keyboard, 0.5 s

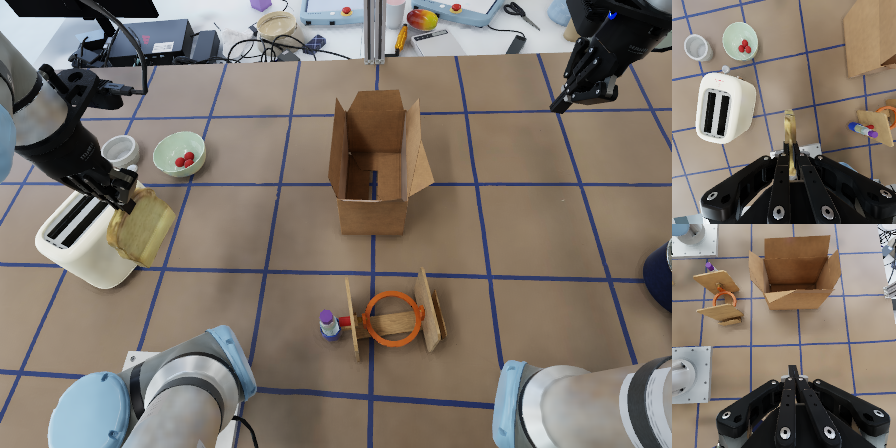R 326 464 467, -26 97 2, 8 0 100, 0. L -364 458 310, -1 100 1, 97 1 -23, 9. Camera 775, -7 87 49, 100 8 0

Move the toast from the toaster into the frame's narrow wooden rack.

R> x1 L> d26 s11 q2 x9
